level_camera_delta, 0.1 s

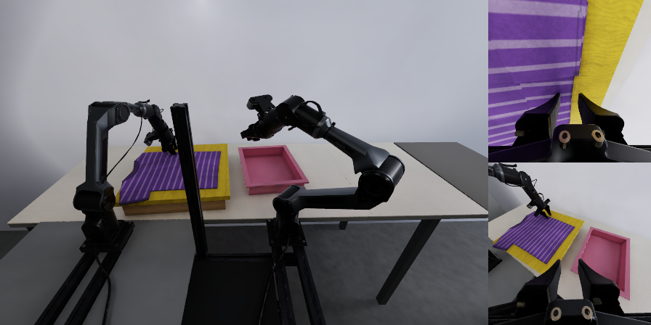R 32 305 686, -44 61 66, 83 1 55, 31. L -359 513 973, 20 95 24, -6 -23 97, 32. Camera 622, 0 52 86, 100 0 0

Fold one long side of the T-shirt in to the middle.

R500500500500500500501 L501504501500501500499
